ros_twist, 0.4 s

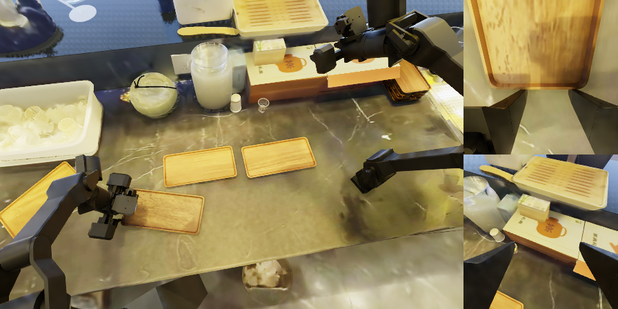R 349 -395 283, 75 -1 -66, 1 -100 3, 86. L 323 336 14, 0 0 -100, -80 60 0, 56. Camera 23 105 732, 37 -21 -91, -51 -86 0

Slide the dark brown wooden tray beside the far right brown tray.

right_twist: {linear: {x: 0.000, y: 0.000, z: 0.000}, angular: {x: 0.00, y: 0.00, z: 0.00}}
right_gripper: {position: 0.086}
left_twist: {linear: {x: -0.035, y: -0.045, z: 0.002}, angular: {x: 0.01, y: -0.01, z: 0.06}}
left_gripper: {position: 0.056}
